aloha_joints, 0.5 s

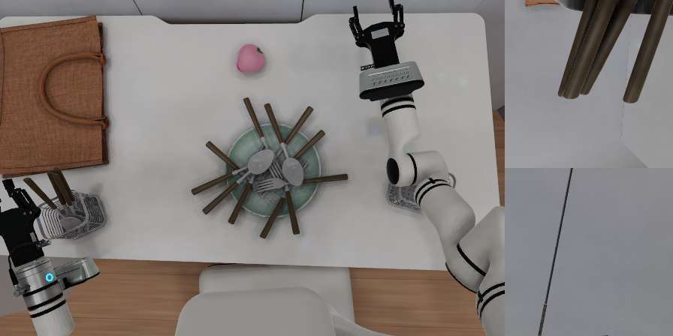R joints 40 116 -124 -22 59 -43 -18, 600 -203 180, 99 12 -5, 13 -96 24, 62. L joints 18 -95 156 58 102 -97 10, 251 465 240, 92 33 23, -33 94 -4, 26. Camera 158 -9 889, 18 6 -98, -1 -100 -6
[0.315, -1.653, 2.725, 1.009, 1.775, -1.697, 0.173, 0.41, 0.695, 2.033, -2.160, -0.393, 1.029, -0.743, -0.319, 1.00]

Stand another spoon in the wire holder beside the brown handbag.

[0.353, -1.564, 2.729, 1.182, 1.783, -1.683, 0.241, 0.43, 0.695, 2.033, -2.160, -0.393, 1.029, -0.743, -0.319, 1.00]
